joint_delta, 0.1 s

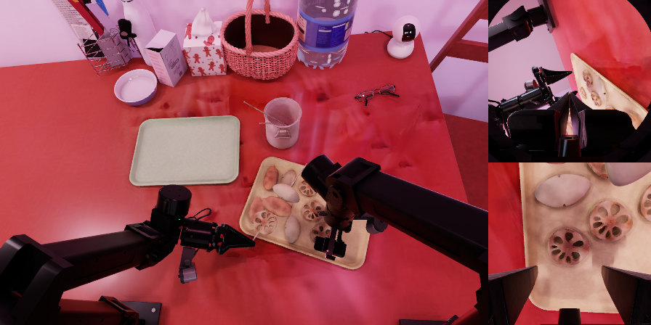R joints 37 100 64 -54 0 143, 234 -118 53, -1 0 -100, 97 -25 -2, 72. L joints -25 85 21 22 63 146, 184 57 96, -5 -95 -31, 31 28 -91, 1. Camera 2 -4 778, 48 11 -87, 7 -99 -9

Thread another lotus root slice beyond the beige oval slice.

R519538498541500526496 L500500500500500500499
